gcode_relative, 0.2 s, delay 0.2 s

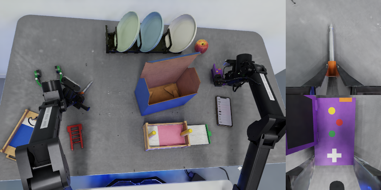R 538 -370 16, 21 0 -98, 1 -100 0, 56. L 465 323 15, 52 -36 -77, -57 -82 0, 11. Camera 145 206 860, 35 -18 -92, -5 -98 17

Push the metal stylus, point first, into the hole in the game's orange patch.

T1 G91 G1 X-4.6 Y1.5 Z20.6 A0.2 B0.3 C1.4 S15.5
T2 G91 G1 X-2.3 Y-2.3 Z20.4 A0.3 B0.1 C-0.5 S0.0
